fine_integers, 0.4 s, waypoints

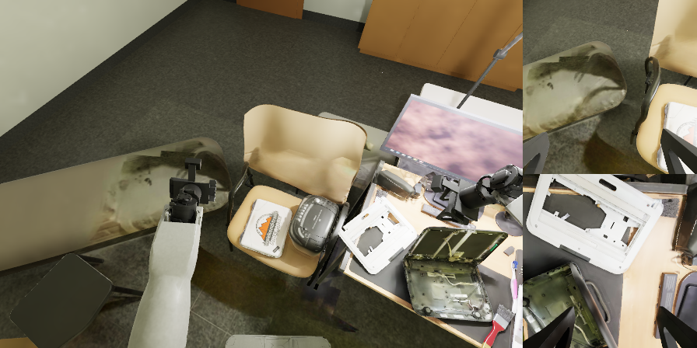R 511 -473 277, 16 17 -97, 89 -45 7, 66. L 594 292 275, 77 11 -62, 1 -99 -16, 90. Base. Camera 162 63 996, 54 2 -84, 2 -100 -1
51097,-47335,27672,-25988,-16141,-3589,6599,59422,29192,27480,-26996,928,-12829,8953,0,0,0

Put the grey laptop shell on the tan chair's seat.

49325,-53882,27346,-24051,-18929,-690,5947,59419,29191,27476,-26996,928,-12829,8930,7,-4,0
